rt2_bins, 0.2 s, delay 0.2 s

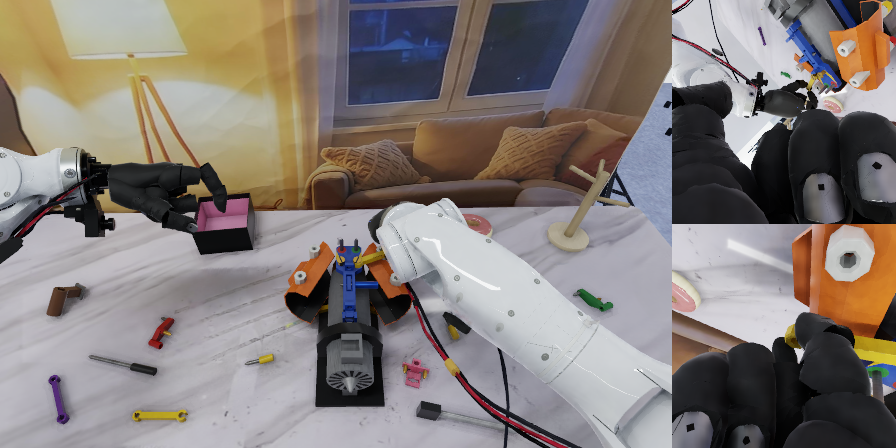R 582 -110 154, 4 -5 -100, -96 26 -5, 13, tips -50 -117 188, -40 -138 195, -50 -116 104, -25 -109 113, -14 -106 108. L 486 180 328, -47 -81 -36, 88 -43 -20, 42, tips -28 111 211, -14 155 213, -23 116 122, -2 109 119, 11 106 111. Camera 88 -19 703, 71 2 -70, 1 -100 -2

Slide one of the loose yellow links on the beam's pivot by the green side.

0 120 127 128 128 128 100 255 128 128 128 128 128 128 128 128 128 128 128 128 128 128 128 128 128 128 128 128 128 135 128 128 128 128 128 128 128 128 128 128 128 128 128 128 128
